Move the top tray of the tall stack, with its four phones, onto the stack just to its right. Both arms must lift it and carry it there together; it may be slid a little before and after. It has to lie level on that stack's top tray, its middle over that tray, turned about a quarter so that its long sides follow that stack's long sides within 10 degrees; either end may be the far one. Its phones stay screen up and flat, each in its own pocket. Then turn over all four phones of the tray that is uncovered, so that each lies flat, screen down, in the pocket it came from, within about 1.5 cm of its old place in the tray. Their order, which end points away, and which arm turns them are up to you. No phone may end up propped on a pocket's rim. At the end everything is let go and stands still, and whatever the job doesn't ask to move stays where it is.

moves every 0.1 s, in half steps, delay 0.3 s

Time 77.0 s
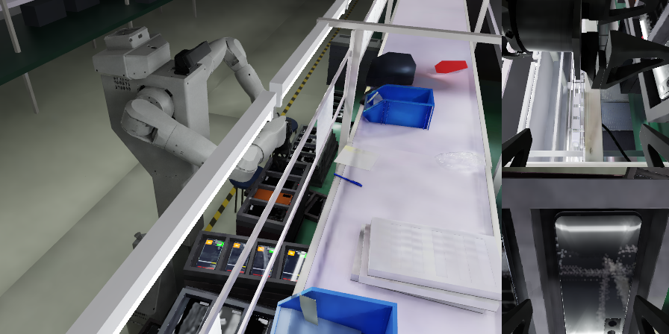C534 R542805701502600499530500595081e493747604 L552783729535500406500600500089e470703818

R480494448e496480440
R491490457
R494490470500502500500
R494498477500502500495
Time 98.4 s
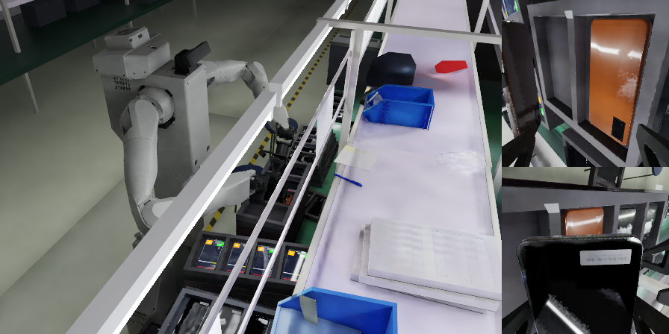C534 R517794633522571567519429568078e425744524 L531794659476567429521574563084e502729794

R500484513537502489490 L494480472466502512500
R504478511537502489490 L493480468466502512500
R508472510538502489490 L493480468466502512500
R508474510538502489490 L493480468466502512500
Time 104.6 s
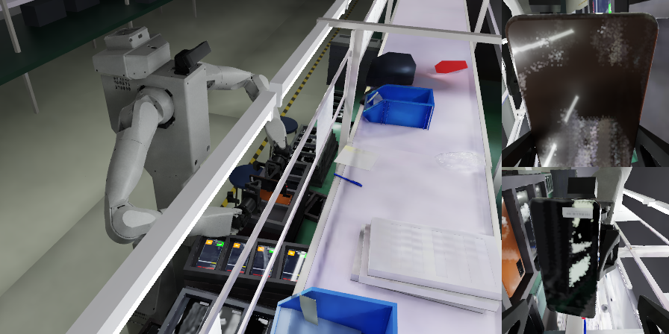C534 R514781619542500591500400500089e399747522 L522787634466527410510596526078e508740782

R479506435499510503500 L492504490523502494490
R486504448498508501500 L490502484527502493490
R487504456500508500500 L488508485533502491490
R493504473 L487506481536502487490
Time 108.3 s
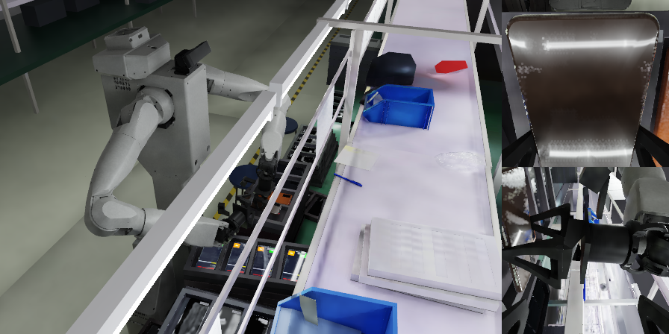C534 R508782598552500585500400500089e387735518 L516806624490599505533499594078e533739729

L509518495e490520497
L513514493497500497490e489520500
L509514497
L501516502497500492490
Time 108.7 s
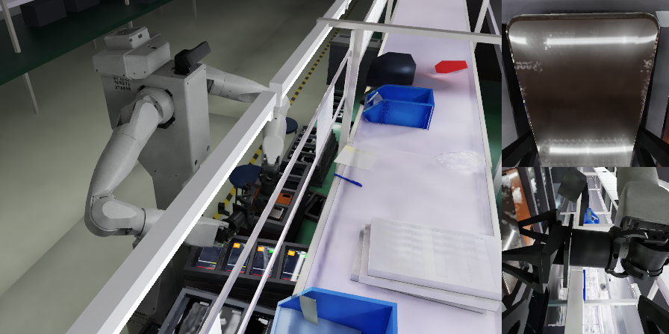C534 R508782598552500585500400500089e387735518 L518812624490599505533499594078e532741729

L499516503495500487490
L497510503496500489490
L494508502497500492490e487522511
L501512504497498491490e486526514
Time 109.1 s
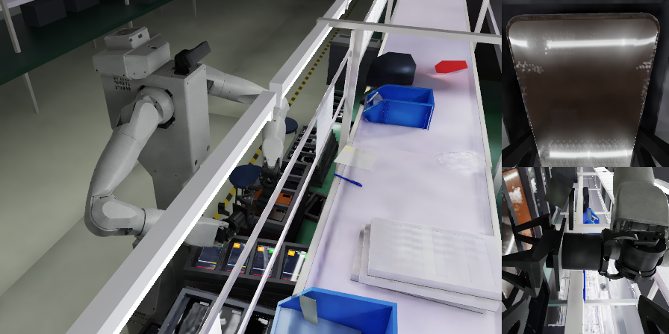C534 R508782598552500585500400500089e387735518 L521815623495600503533499594078e530744729

L498512505495498493490
L496508506
L499504504
L499502504
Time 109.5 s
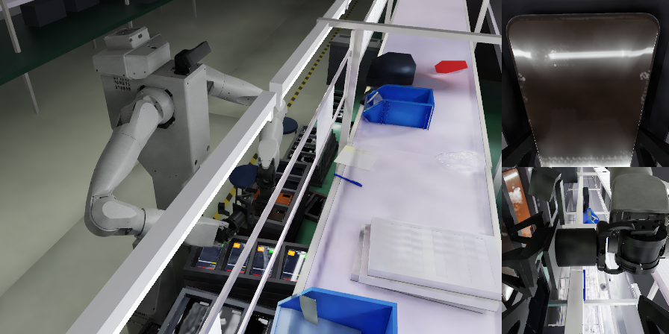C534 R508782598552500585500400500089e387735518 L520816622503600500533499594078e529747729

L499502504
L499502504
L501502504
L501502504
hold
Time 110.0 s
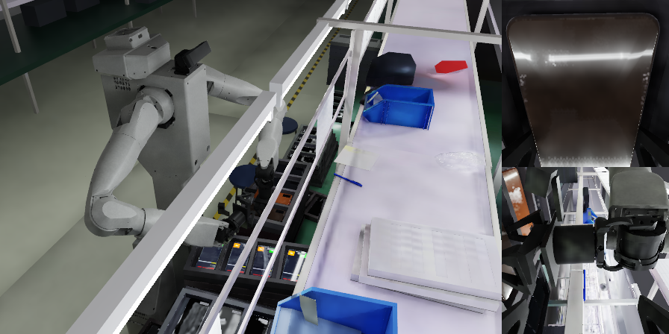C534 R508782598552500585500400500089e387735518 L520816623503600499533500594078e528747730

hold
L501502502502500499514
L501502502502500499507
hold
hold
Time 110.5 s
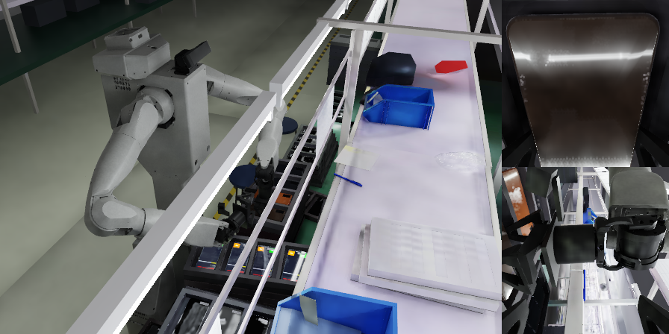C534 R508782598552500585500400500089e387735518 L520816623503600499533500594078e528747731

hold
hold
L500496500
L500490500
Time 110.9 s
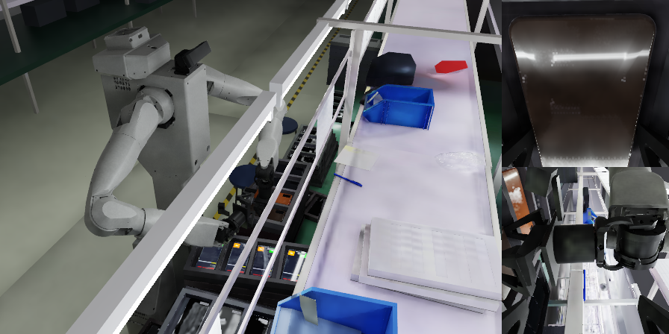C534 R508782598552500585500400500089e387735518 L520816623503600499533500594084e528747731

L500474500
L500460500
L501442504
L506428504
L502412518
L494404532
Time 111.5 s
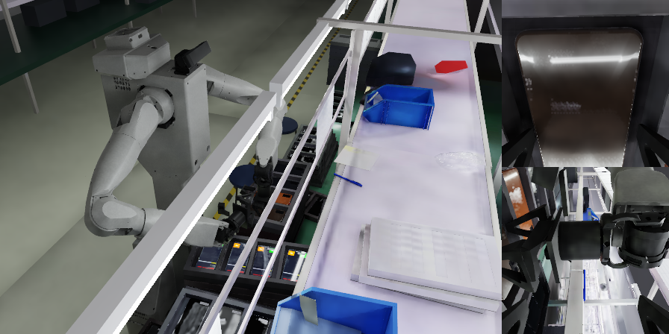C534 R508782598552500585500400500089e387735518 L518813624503600501534498594084e529746731

L494422532
L500442523e518446526
L501470510e515458512
L506480500
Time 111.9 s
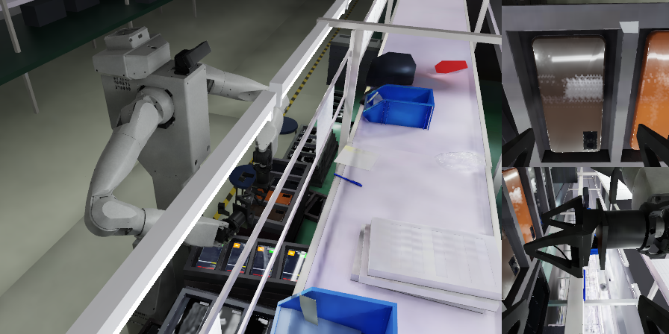C534 R508782598552500585500400500089e387735518 L517798629503600501534499594084e531740735

L504486494
L502492495
L502494495
L501496497
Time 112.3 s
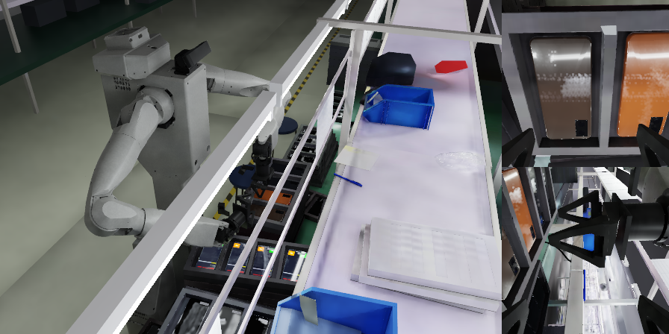C534 R508782598552500585500400500089e387735518 L517793631503600501533498594084e533734738

hold
hold
hold
hold
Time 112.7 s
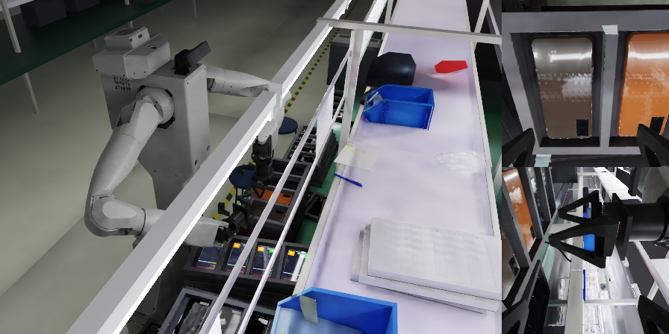C534 R508782598552500585500400500089e387735518 L517793631503600500533499594084e533734738

hold
hold
hold
hold
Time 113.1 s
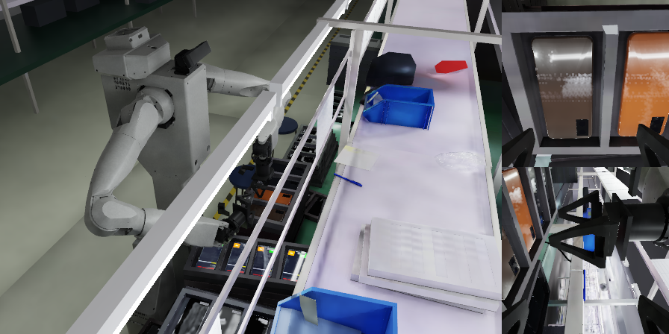C534 R508782598552500585500400500089e387735518 L517793631503600500533499594084e533734738

hold
hold
hold
hold
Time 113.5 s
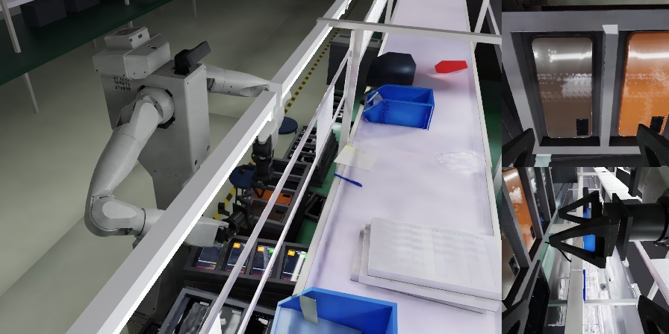C534 R508782598552500585500400500089e387735518 L517792631503600500533499594084e533734738

done
